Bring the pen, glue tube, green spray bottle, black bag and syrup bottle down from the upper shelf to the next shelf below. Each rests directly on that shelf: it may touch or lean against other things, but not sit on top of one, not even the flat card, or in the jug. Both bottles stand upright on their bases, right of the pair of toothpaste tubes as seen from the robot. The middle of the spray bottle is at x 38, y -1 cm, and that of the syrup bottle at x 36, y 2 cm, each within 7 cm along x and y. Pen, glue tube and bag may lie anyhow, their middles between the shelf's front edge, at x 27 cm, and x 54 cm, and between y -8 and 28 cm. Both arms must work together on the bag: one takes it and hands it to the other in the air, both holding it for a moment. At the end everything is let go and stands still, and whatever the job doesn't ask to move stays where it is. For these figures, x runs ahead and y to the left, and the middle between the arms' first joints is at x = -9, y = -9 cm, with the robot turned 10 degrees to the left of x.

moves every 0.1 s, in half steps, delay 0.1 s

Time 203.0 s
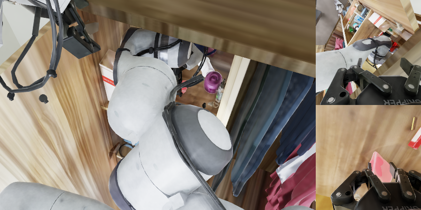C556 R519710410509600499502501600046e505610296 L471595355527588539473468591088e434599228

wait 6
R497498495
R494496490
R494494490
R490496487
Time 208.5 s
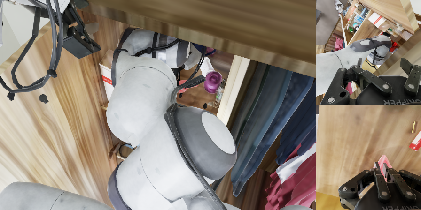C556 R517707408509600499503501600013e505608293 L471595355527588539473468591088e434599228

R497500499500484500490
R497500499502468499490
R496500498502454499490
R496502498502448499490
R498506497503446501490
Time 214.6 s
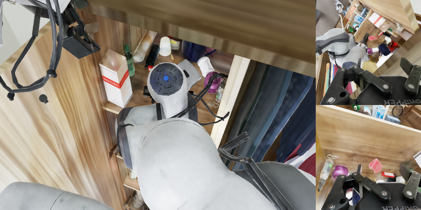C556 R511694389507586550401500513088e521584259 L471595355527588539473468591088e434599228

R511494487506506499500
R511496491506506499500
R512494497503506498500
R513494499503506498500
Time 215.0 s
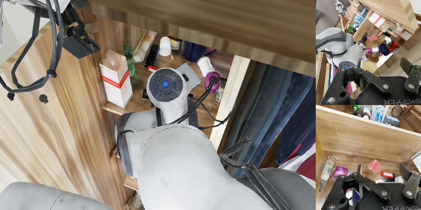C556 R510694387506586551401499513088e522584257 L471595355527588539473468591088e434599228

R513494499503506498500
R512494497503506498500
R511496498503506498500
R508496498
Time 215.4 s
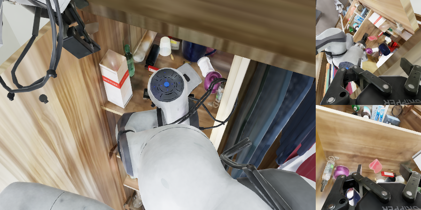C556 R511694387507585551401499515088e521584256 L471595355527588539473468591088e434599228

R506498499
R504500500
hold
hold
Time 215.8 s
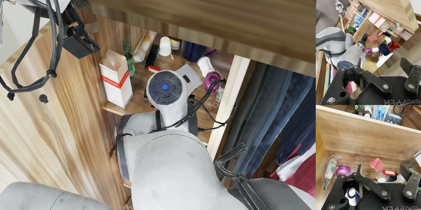C556 R512693387509584553401500516088e520585255 L471595355527588539473468591088e434599228

hold
R497504499
R497502499
hold
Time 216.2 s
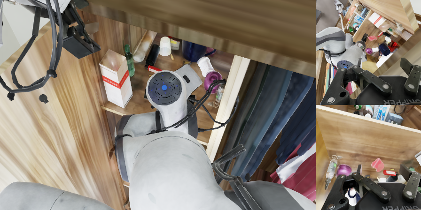C556 R512693387509584553401501516088e519586254 L471595355527588539473468591088e434599228

hold
hold
hold
hold
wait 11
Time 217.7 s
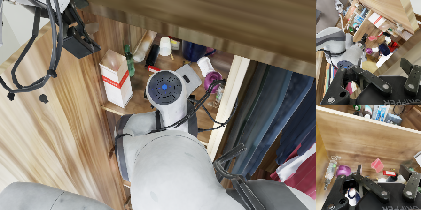C556 R512693387509585552401500516088e520585255 L471595355527588539473468591088e434599228

hold
hold
hold
hold
